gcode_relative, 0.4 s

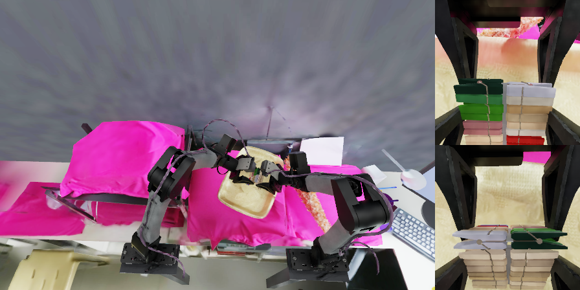R 303 -118 57, 26 78 -58, 96 -28 5, 64. L 314 -84 61, -21 -85 -48, -96 28 -7, 64. Camera -143 35 959, 56 3 -83, 4 -100 -2

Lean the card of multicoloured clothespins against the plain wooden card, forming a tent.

T1 G91 G1 X-0.6 Y0.0 Z-0.4 A0.0 B0.0 C0.0 S53.4
T2 G91 G1 X0.0 Y0.0 Z0.0 A0.3 B0.0 C0.0 S57.0
